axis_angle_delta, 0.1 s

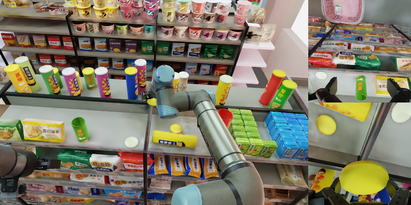R 800 -26 205, 50 10 -86, -19 98 0, 81. L 377 354 283, 46 -1 -89, 0 100 -2, 88. Camera 2 6 939, 72 -3 -69, -1 -100 3

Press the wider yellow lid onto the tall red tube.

right position: -0.4 -5.9 4.1; rotation: 0.01 0.02 -1.00 2.5; gripper: 5.0
